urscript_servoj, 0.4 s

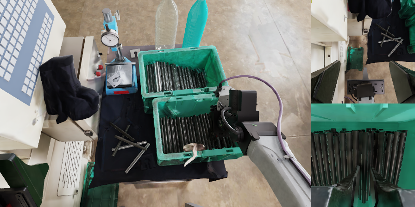R joints -2 78 47 -28 -4 -3, 303 -233 85, 51 4 -86, 4 -100 -2, 17. L joints 8 48 93 -81 7 5, 155 234 369, 81 -1 -59, -1 -100 0, 87. Camera 107 -10 706, 43 -2 -90, -5 -100 0
servoj([-0.0367, 1.3691, 0.8237, -0.4838, -0.0622, -0.0590]) # right
rq_move(204) # right
servoj([0.1377, 0.8439, 1.6182, -1.4071, 0.1152, 0.0891]) # left
rq_move(0) # left

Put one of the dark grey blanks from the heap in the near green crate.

servoj([0.0169, 1.2926, 0.9047, -0.6114, -0.0241, -0.0611]) # right
